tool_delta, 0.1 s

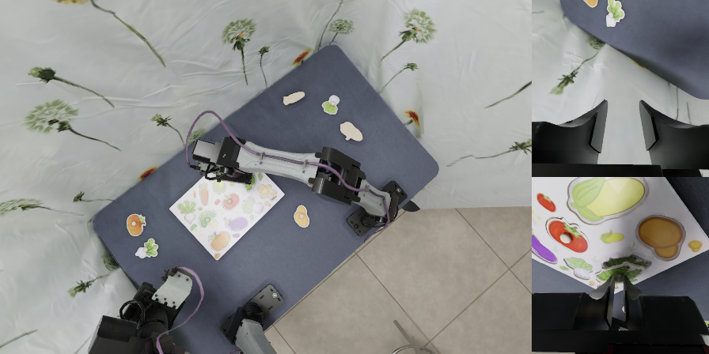R -58 923 103, -7 99 -13, 14 14 98, 13. L -283 728 -231, -35 91 22, 78 41 -47, 49. Camera 964, 0 99 11, 100 0 0

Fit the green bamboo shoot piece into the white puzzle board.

R500504510500498500487 L500500500500500500501
